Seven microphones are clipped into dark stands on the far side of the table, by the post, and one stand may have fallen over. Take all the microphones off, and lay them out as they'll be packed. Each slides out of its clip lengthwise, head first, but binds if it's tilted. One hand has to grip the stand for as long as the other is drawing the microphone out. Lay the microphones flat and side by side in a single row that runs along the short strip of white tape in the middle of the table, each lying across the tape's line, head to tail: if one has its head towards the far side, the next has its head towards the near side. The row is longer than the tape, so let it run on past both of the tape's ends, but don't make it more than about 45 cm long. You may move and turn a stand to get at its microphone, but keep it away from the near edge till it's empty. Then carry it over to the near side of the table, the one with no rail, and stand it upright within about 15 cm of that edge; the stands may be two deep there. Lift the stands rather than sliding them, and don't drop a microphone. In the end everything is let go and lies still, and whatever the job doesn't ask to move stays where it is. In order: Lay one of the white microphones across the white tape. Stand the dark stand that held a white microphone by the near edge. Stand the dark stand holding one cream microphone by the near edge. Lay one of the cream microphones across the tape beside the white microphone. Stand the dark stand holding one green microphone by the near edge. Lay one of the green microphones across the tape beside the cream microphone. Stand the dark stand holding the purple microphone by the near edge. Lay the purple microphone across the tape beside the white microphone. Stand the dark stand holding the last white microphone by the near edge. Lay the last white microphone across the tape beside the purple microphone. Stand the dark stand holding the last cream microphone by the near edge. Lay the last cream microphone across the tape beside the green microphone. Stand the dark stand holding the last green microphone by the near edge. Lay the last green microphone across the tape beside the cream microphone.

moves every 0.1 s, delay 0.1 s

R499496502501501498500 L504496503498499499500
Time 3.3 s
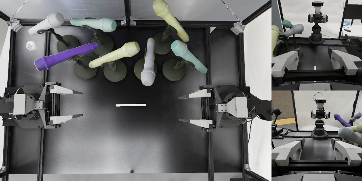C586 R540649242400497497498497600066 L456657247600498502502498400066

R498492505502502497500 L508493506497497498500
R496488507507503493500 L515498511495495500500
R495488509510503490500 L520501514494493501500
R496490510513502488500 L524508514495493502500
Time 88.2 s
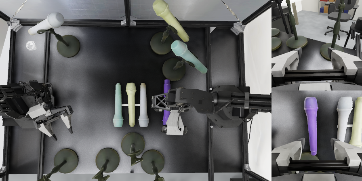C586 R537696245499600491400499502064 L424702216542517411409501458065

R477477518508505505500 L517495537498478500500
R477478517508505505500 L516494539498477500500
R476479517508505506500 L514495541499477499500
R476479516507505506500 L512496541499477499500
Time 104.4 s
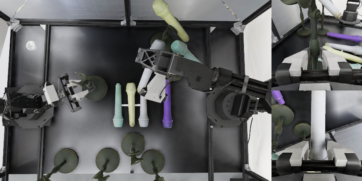C586 R518668284485594530404478520034 L458690267592518535535503406024

R504529474489489496490 L501492459504524497490
R505529473488489496490 L502494459503523497490
R505529473488490496490 L504493458503523496490
R506530473488491495490 L505492457502524496490
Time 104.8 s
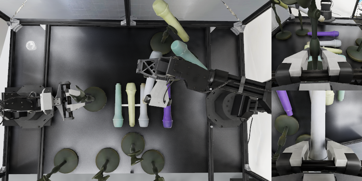C586 R520677276487598516402485510034 L457689252598516508508503400024

R507531473488492495490 L506488457502524495490
R507532473488493495490 L506487458502524495490
R507532473488494495490 L503485457502524494490
R508533473487495494490 L500484457501524494490
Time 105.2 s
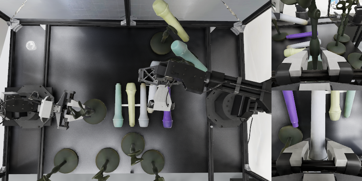C586 R523686269490599502401490504034 L456689237597515480479503402024

R509533473487496494490 L496485459500524495490
R509532473488496494490 L493487459499524496490
R508531475489496495490 L493488462500523495490
R508530477489497495490 L492490464500522495490
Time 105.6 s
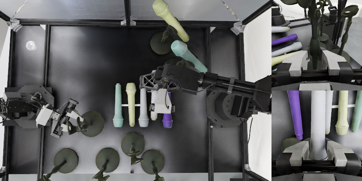C586 R525695262495599489400495501034 L452688223587514453453502412024

R508532477490498496490 L491493464500523495490
R508534477490498496490 L490495462499524495490
R507537481492498496490 L489500461499525496490
R506538484493498496490 L489504461499525497490
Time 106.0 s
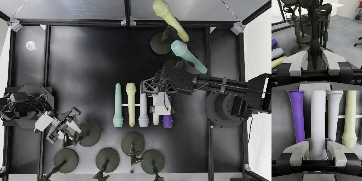C586 R527705257499598480400499499034 L447690211572513432431502428024

R505538489495499498490 L492512467499521497490
R503535491497499498490 L495516474498516497490
R502530493497499498490 L497515481498512498490
R504524494498499498490 L499510486498509498490
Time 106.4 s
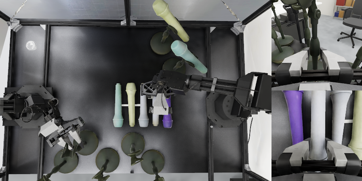C586 R528717255500597477400500499034 L443697201554514417416502445024

R502518494 L501508492499505497490
R502515494 L501507495498503497490
R502512494 L502506498
R502510494 L502503498498501498490
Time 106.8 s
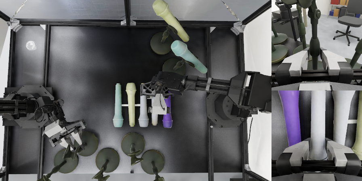C586 R527722255500597477400500499034 L442702199550514414413501450024

R502509494 L502502499
R502509495 L502502499
R503509495 L502502499
R502508494 L501502499499500498490
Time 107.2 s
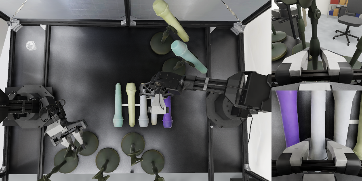C586 R527724256501597477400500499034 L441705199549514414413501450024

R502507495
R503507494
R503506494
R503506495
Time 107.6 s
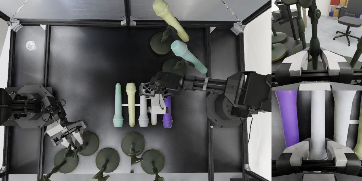C586 R527724255501597477400500499034 L442705198550513414413502450024

R503506495
R503506495
R503506495
R503506495
R503506495
R503506495498498499516 L501500500500500500524
R503506495498498499516 L501500500500500500524
R503505495499499499513 L501500500500500500519
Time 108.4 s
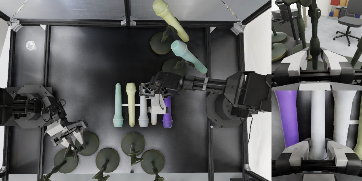C586 R527725255500597476400500498040 L442706199550513414414501450036

R504502496 L501498499
R503501497
R501500497
hold
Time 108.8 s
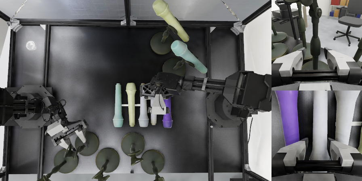C586 R528726255501597476400501498048 L442706199550513414414502450047

R498488500500499501500 L495499504
R495476502 L490498507499500501500
R494462503 L489497512
R494453503501500503500 L489497515
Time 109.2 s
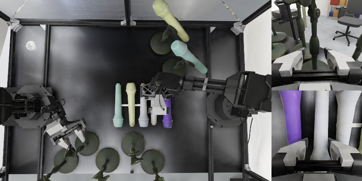C586 R528723254503597475400503497048 L441705200550513414413501450047

R495461503502500503500 L492497512
R492461501501503506517 L490496516
R491458500499507507517 L486495519
R490461499499507508510 L488495519499498500500
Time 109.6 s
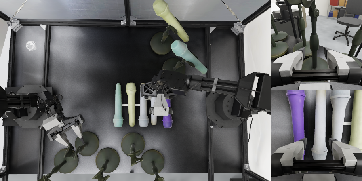C586 R528711254501597475400501499059 L438704205549513414413501450047

R492471499498512509500 L487496521
R493481499498517510500 L484495522499499502500
R492485500497519511500 L499496528502495503519
R489484502497519512500 L512498529504491504519
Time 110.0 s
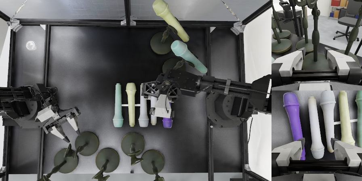C586 R526703252489596473401492513064 L435702213552513415415501448051

R487483504497519512500 L521498528503488505511
R486484505498518512500 L524497528501486506500
R485484507497519513500 L524495528499484507500
R485484508497521513500 L526493529498482508500
